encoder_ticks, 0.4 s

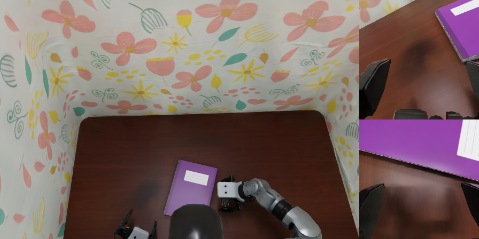R joints -55 -62 58 -2 27 12 49, 259 -88 38, 4 61 -79, 100 1 7, 81. L joints 21 86 -48 -30 -15 -32 50, 168 173 76, 92 -26 -31, -36 -88 -32, 81. Camera -48 32 1135, 49 3 -87, 3 -100 -1
1423,1346,2708,2025,2354,2184,2605,81,2290,3028,1503,1711,1878,1682,2621,81

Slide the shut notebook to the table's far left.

1423,1346,2708,2024,2354,2184,2605,82,2351,3017,1472,1753,1745,1554,2627,82
